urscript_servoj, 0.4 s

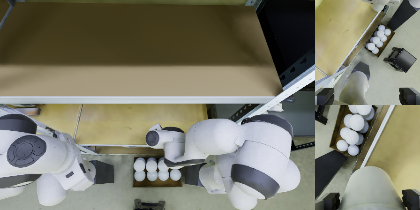R joints 22 -2 -43 -161 -32 145 15, 187 -110 99, 17 -28 -95, 88 48 1, 76. L joints 8 -77 -3 -154 -2 79 25, 33 224 442, 2 -2 -100, -81 -59 0, 78. Camera -23 -48 1092, 41 0 -91, 2 -100 1
servoj([0.3918, -0.0290, -0.7445, -2.8020, -0.5668, 2.5372, 0.2555]) # right
rq_move(5) # right
servoj([0.1481, -1.3415, -0.0543, -2.6958, -0.0411, 1.3834, 0.4365]) # left
rq_move(0) # left

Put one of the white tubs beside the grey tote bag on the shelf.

servoj([0.3400, 0.0583, -0.7843, -2.7829, -0.5722, 2.6037, 0.1479]) # right
rq_move(42) # right
